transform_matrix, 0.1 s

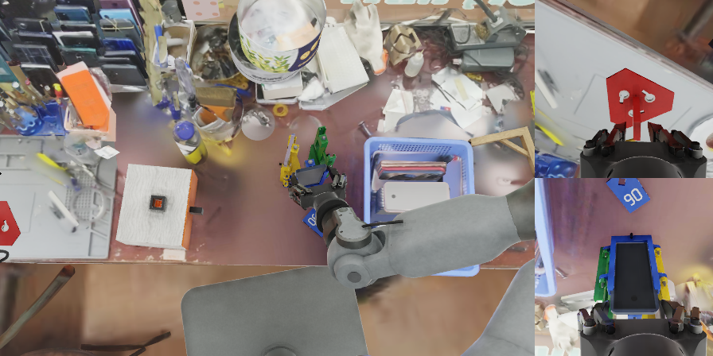R 444 -133 147, 70 4 -71, -5 100 0, 76. L 478 614 64, 45 15 -88, -32 95 0, 33. Camera 177 11 1228, 24 -4 -97, -18 -98 0
right matrix: -0.713 -0.050 0.699 0.444 -0.036 0.999 0.036 -0.133 -0.700 0.001 -0.714 0.147; gripper: 0.076
left matrix: -0.836 -0.319 0.446 0.478 -0.280 0.948 0.153 0.614 -0.471 0.003 -0.882 0.064; gripper: 0.033

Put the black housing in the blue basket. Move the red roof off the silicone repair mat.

right matrix: -0.714 -0.050 0.699 0.444 -0.041 0.999 0.031 -0.133 -0.699 -0.007 -0.715 0.146; gripper: 0.068
left matrix: -0.835 -0.325 0.444 0.477 -0.285 0.946 0.156 0.614 -0.471 0.004 -0.882 0.063; gripper: 0.023
